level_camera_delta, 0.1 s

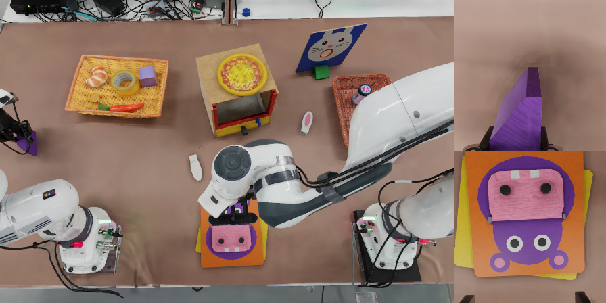R 3 832 159, -1 100 0, -100 -1 -4, 84. L -806 974 415, 7 98 -19, 96 -1 29, 36. Camera 1034, -1 94 35, 100 1 0

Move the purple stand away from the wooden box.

R502499500501500499501 L496515502500501500464
